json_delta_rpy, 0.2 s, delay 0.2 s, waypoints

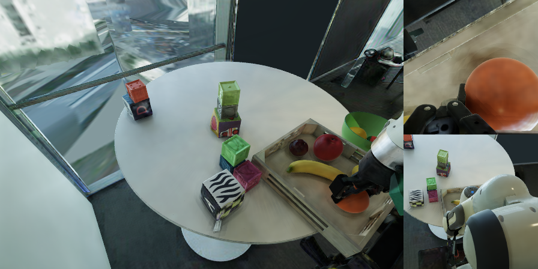R 307 9 39, -1 0 -100, 47 88 0, 68. Camera 324 438 505, 58 -38 -72, -55 -83 -1

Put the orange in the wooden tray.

{"arm": {"position": {"x": -0.1, "y": -0.4, "z": 2.0}, "rotation": {"roll": -0.1, "pitch": -0.1, "yaw": 0.5}, "grip": 0.94}}
